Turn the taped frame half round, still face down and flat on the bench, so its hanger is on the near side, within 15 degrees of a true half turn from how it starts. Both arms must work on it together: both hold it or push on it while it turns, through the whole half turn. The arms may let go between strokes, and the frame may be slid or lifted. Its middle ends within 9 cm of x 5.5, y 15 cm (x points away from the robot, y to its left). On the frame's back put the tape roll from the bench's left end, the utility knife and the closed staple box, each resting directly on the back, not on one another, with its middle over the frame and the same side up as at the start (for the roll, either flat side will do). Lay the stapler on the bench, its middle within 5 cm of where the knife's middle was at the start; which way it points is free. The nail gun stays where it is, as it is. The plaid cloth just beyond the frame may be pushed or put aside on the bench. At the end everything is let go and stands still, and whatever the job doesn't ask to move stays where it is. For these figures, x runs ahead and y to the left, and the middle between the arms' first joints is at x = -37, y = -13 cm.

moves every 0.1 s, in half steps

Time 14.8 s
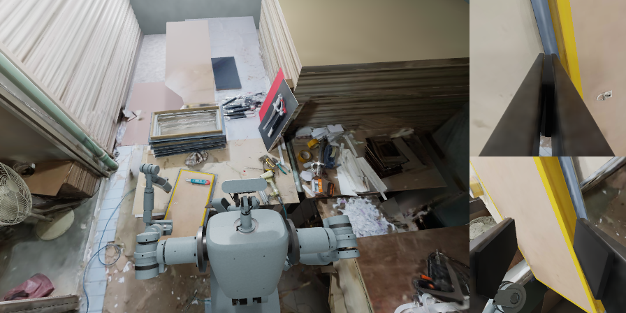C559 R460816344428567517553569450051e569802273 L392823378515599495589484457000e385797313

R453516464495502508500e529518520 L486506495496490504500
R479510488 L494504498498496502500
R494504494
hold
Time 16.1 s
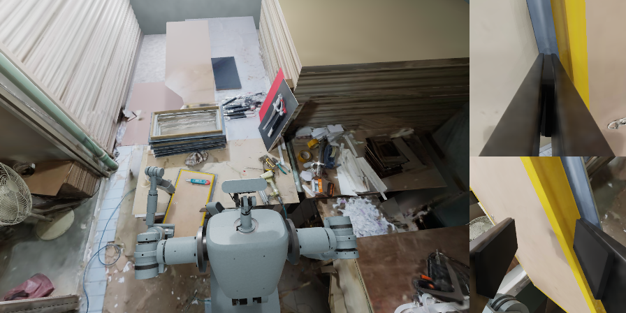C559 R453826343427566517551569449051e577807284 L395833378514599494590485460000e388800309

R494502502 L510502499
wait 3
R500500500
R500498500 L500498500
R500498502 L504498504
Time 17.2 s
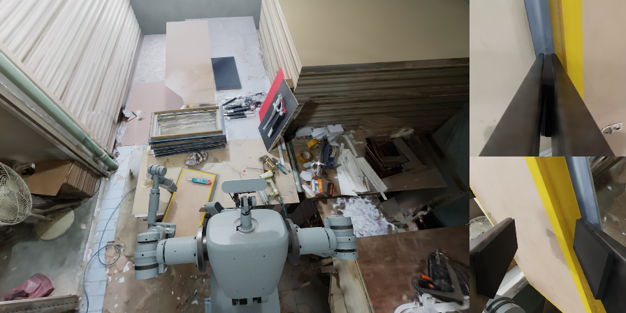C559 R452826344427567518552570450051e580808292 L397833381513599494591486460000e389800311

R500500506502500498500 L516498523502504498500
R500500506504500498500e512502531 L516498523502504498500
R500498506e515504535 L516498523502504498500
R499498508 L516498523
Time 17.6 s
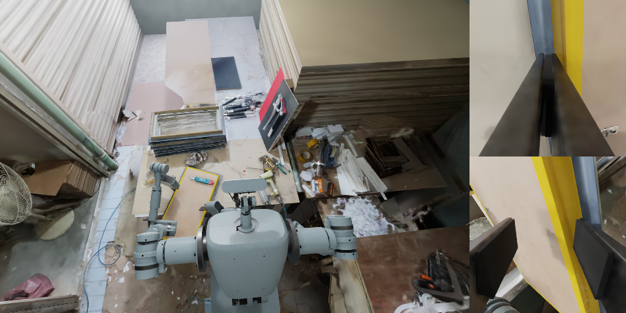C559 R452826346428567519552570451051e582808296 L401833386514599495589485457000e391799314

R500500506504500500500 L516498521502504498500
R498500506 L518498521502504496500
R498500504 L518498521502504496500
R498500504502500500500e507500519 L518498523502504496500
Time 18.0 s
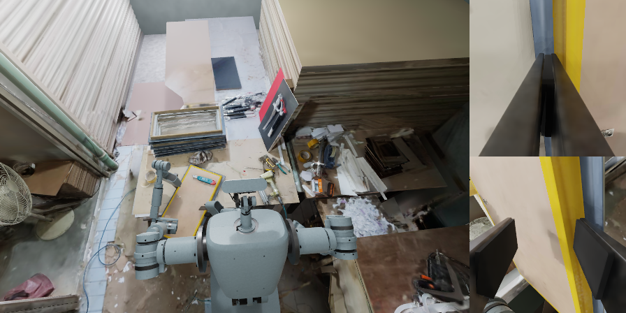C559 R452826347428566520552571453051e582808297 L404833391516599496588484455000e392798317

R498500504504500500500e506500521 L518498521502504496500
R498500504 L519498519502504496500
R496498504502500500500 L520498522502504496500
R496498502 L523498520500504494500
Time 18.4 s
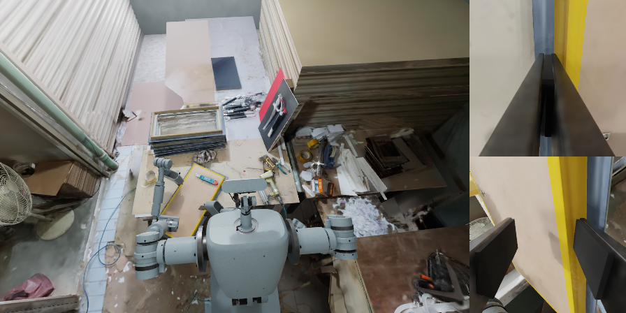C559 R451826347428566521552572454051e583808300 L408833395519598497586482452000e393797320

R498500502502500498500 L523496518500506494500
R496500500504500500500 L523496520502506494500
R494498496 L523498520503504492500
R496500494 L523498518501504492500
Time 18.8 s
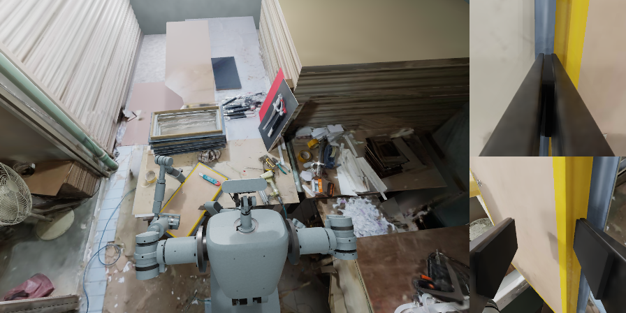C559 R451826347428566523552573455051e583808300 L413833399524597498583479449000e395796323

R496498496502498500500e501500510 L523496516501504492500
R494498494e501500510 L523496514503504490500
R493498491 L527498512503506488500
R493498489502498500500 L525498512501506488500
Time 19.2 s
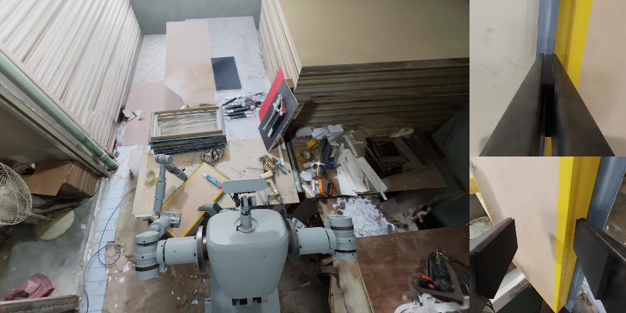C559 R450826345428565523553573456051e582808300 L418832403531595499579473445000e396795325

R491498489 L527496512501506488500
R489498485502498502500 L528496506501504486500
R489498483 L528496502501504482500
R489498483500498502500 L524496500501506484500
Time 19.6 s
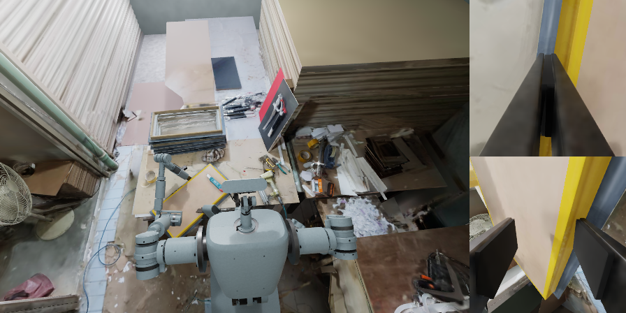C559 R447825342427564522552574458051e582808299 L424831404541591498573466441000e398794326

R489500483 L522496500501504486500
R493500487500498502500 L518498501501502490500
R510470479 L497470516
R524442470 L478440530
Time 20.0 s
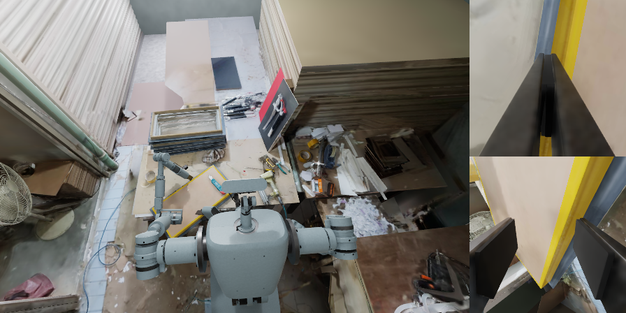C559 R448822338426564521552574458051e582808297 L426827405547588497569461439000e398793328

R515462481 L482460523
R502488496 L493488508
L500500496
hold
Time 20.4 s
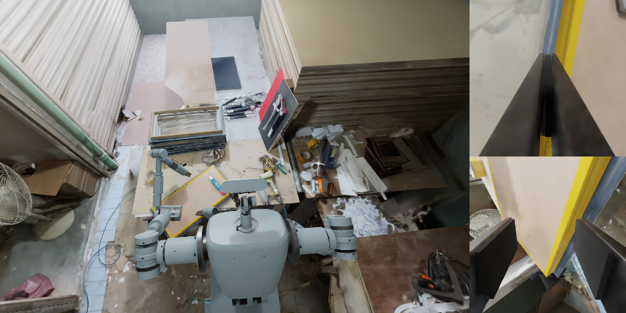C559 R449817337425563521552575459051e581808296 L425823408547588498569462439000e397791331

hold
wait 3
R510496521502502498500 L488494479496494500500
R523492538 L473488458492486501500
R539486565502506496500 L455484432488476505500
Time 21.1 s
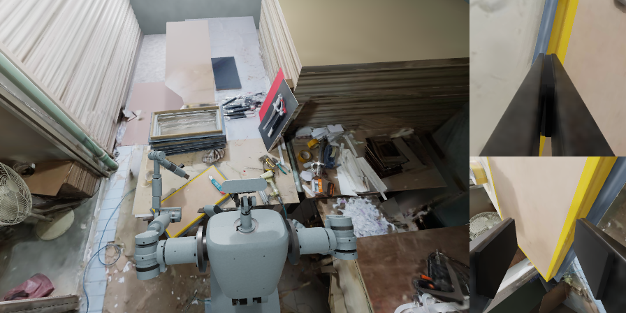C559 R452817342427564523552574458051e583808299 L421821401546588497574459446000e397793328

R552484586502508494500 L442482411483468507500
R557486597502508494500 L433486405484464505500
R560490603502510494500 L427490402484464505500
R562492607503510492500e508496531 L421494400481464507500
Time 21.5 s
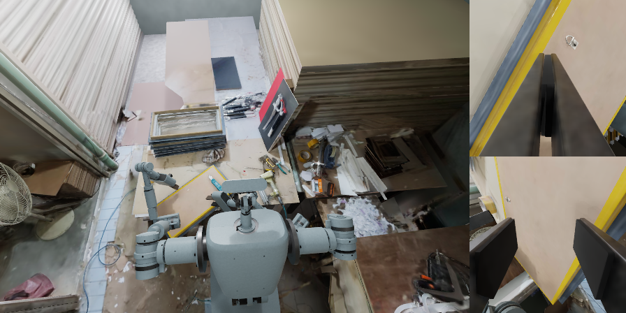C559 R465814363432567529553572456051e586807309 L406818380543590497587457474000e396799317

R562494605503508492500e504494524 L419498402481464507500
R561498601502510496500 L425502402481462507500
R564502605502510494500 L426506396481462507500
R564508605503508492500 L434512393481462507500
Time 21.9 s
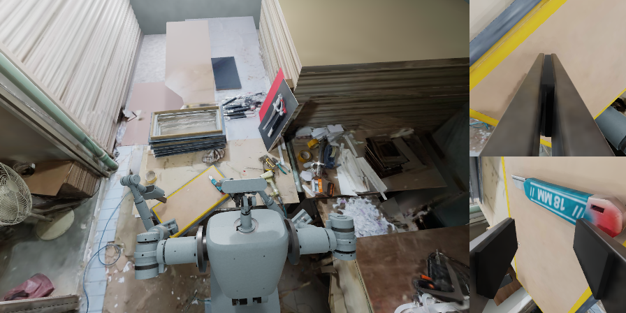C559 R478814385437570534553571454051e588806316 L390819358540592495592460505000e394802305

R562510607504510494500e499494518 L440514389481462507500
R559516597502510494500e490496503 L450516392483466507500
R552518582500508494500 L456518396483468507500
R539512563502506496500 L472516422488476503500
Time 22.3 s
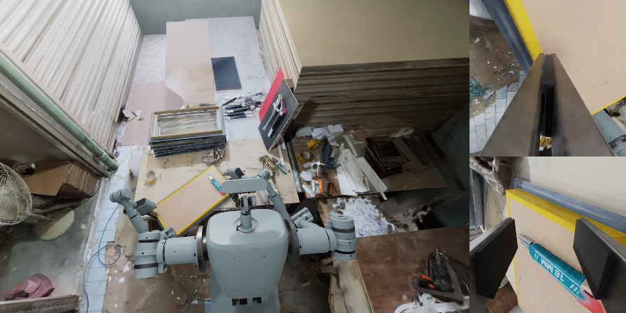C559 R489817404442572539553569452051e589805320 L380822336537593493589467532000e395806293

R529510546e490496501 L482512445492484501500e514508473
R512506521e483498491 L492506473496492502500e511504491
R502502504 L498500496
hold
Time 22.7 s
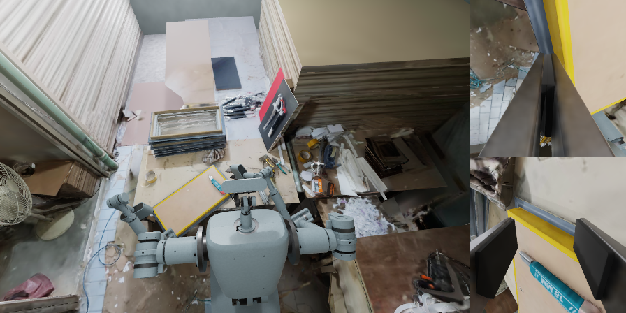C559 R493819409443572540553569451050e588805319 L377823331537593493587469538000e396806289

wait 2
R494520498 L500522500
R486540493 L498542500
R483542487 L502540498
R483532487e480504470 L506530502
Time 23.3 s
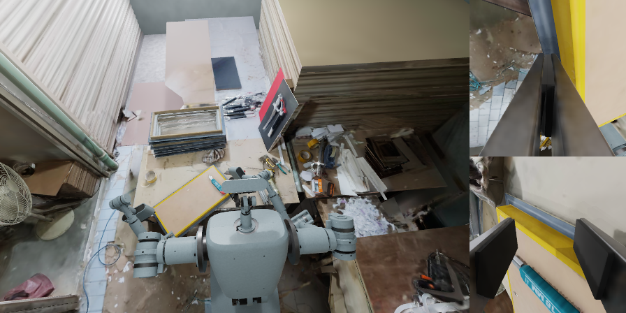C559 R490825407443572540553570452050e587806317 L377830331536593493587469539000e397807285

R487520487e478502474 L510518507
R487510487 L510510507e521504508
R487504491 L512506507e525504514
R487502491 L513504509
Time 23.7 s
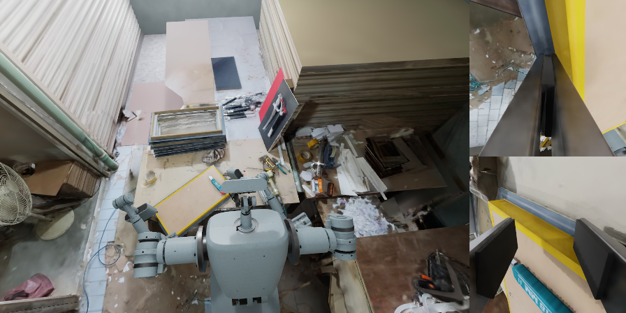C559 R488827406444572541554569452050e585806313 L379833332536593493587469539000e400808286

R492502493 L506502506
R498502496
R498500498
hold
R498500496
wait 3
R496502496496502502500 L502498500
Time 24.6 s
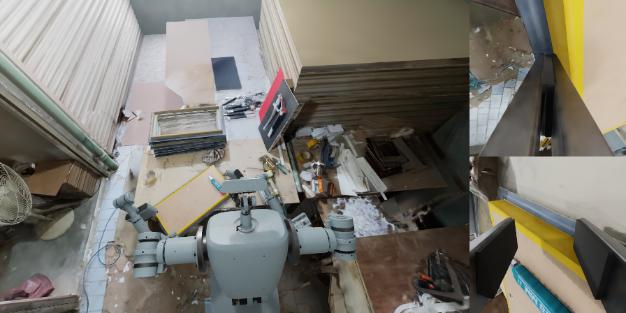C559 R488827406444572541553570452050e584806313 L379833332536593492587470540000e401808286

R494502494496502502500
R499502488 L497498508504502502500
R503500482496500502500 L495498516504504502500
R508500477 L492500521504508502500e499498520
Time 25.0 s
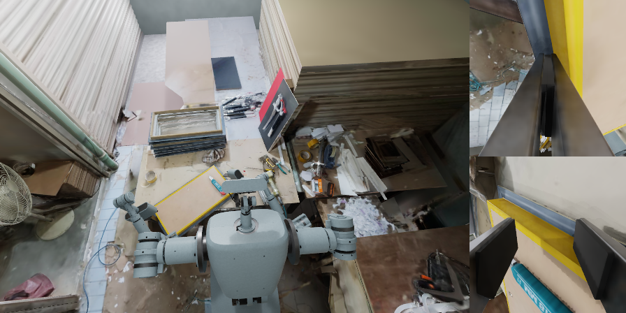C559 R489827404444572541553569451050e585806311 L378833334534594493588471538000e400808287

R510500473496498500500 L490500525504510504500e498496522
R510500471 L490498527504508504500
R508498475496498500500 L490500525504508504500
R508500473 L490500527504508504500
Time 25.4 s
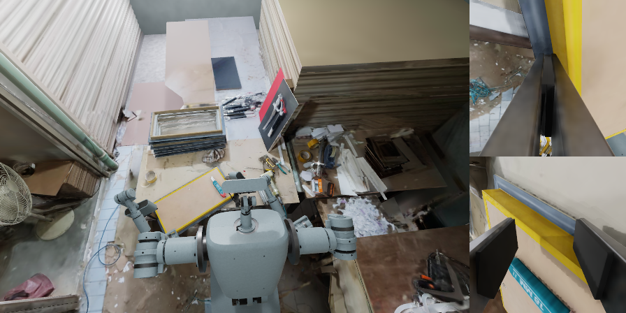C559 R491827399444574538555567450050e587807309 L376832339531595493591473532000e398807290

R508500473 L492500527502508504500
R506500470496498500500 L492500527504508504500
R506500470 L492500525504508502500e501496520
R506498474 L494500526502508502500e502496522
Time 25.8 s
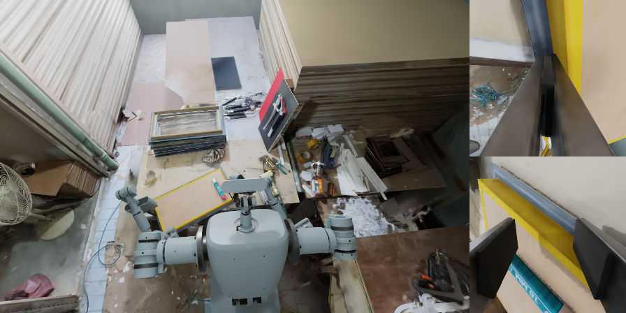C559 R494828394444575537556566450050e588808306 L374832345528596493593475527000e396806294

R506500470498498500500 L496500530504508504500
R506500470 L496500530504508504500
R504498472496498500500 L496500526502508502500
R502500470 L496500528504508502500
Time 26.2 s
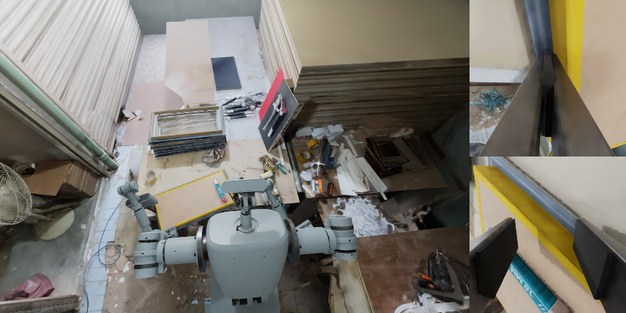C559 R495828388445576535557565449050e590809303 L372833351524597494595477522000e395805297

R502498470 L496500528504508504500
R502500470496498502500 L496500528502510504500
R500500472e514504497 L498500528502510502500e502494522
R500498472e514504497 L498500526504508502500e504496522
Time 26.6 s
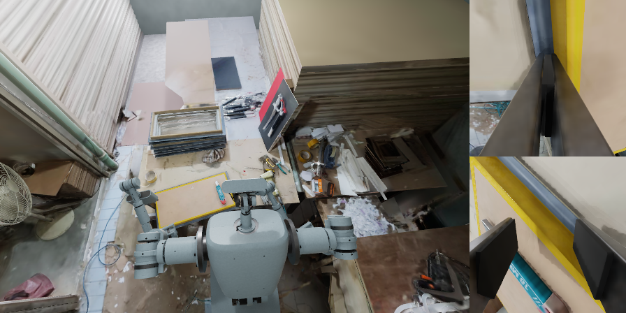C559 R496828383444576533557564449050e592810300 L371833356521598494597480516000e393804300

R502498470498498500500 L500500528504508502500
R500498470 L500500528502508502500
R500500472498498500500 L500500528502508502500
R498500472 L502500528502508502500
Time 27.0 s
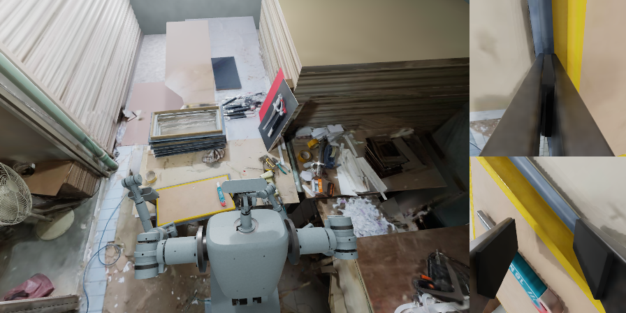C559 R497828378445577531559563449050e594810298 L371833362519598495598481510000e392803303

R487492455498496504500 L504500528504508502500
R495498462496496502500 L502500528504508502500
R498498472 L502500526502508502500
R496496472 L502500528502508502500
